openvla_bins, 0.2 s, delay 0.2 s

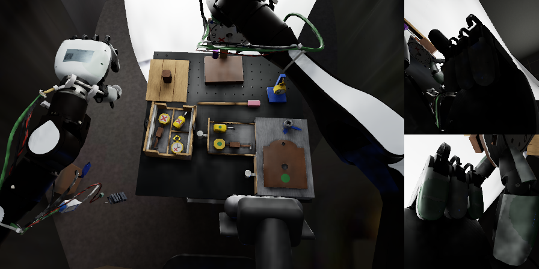R 46 -283 658, -29 29 91, 6 96 -28, 4, tips 41 86 65, 43 60 72, 23 76 1, 39 72 -12, 53 71 -26. L -197 -128 621, 57 -4 82, -4 -100 -2, 29, tips 33 -100 76, 36 -49 83, 15 -76 10, 30 -76 -4, 44 -76 -15. Camera 784, 0 -36 -93

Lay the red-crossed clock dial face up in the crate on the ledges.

128 131 128 128 128 128 0 128 128 128 128 128 128 128 128 128 128 128 128 128 128 128 128 128 128 128 128 128 93 128 128 128 128 128 128 128 128 128 128 128 128 128 128 128
